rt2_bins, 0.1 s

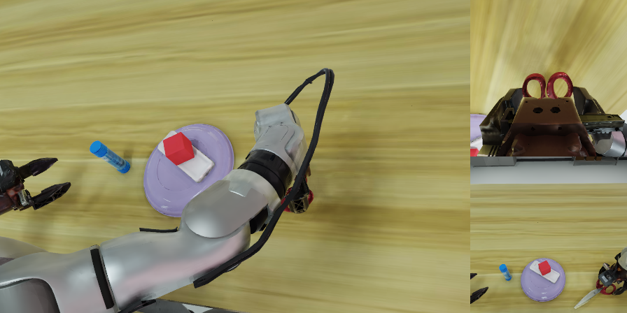R 260 -238 59, -10 18 -98, -90 -44 1, 63. L 247 222 102, 70 -58 -41, 63 78 -1, 70. Camera 2 -504 733, 37 46 -81, 22 -89 -40

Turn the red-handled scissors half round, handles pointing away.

0 127 131 127 127 127 143 185 128 128 128 128 128 128 30
